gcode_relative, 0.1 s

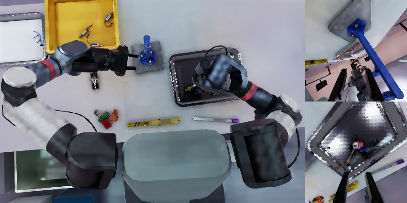R 236 -187 129, 3 -4 -100, -61 -79 2, 34. L 350 102 159, 3 -84 -55, 84 -28 47, 39. Camera 64 52 1138, 11 -1 -99, -8 -100 0

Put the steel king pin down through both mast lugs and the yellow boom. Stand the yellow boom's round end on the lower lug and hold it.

T1 G91 G1 X-1.0 Y12.3 Z-16.3 A-0.3 B0.3 C-7.0 S29.0
T2 G91 G1 X-16.3 Y3.0 Z-6.5 A1.2 B-7.5 C-5.5 S39.6
